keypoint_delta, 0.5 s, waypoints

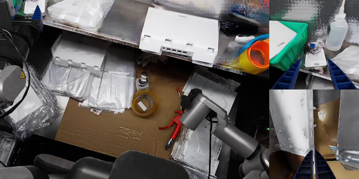R 260 1026 243, 18 92 35, -43 40 -81, 4. L -335 607 428, -1 32 95, 100 0 1, 62. Camera 1062, 0 96 27, 100 0 0

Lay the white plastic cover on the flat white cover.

R500504500498502495502498503 L500500500505500500496500500
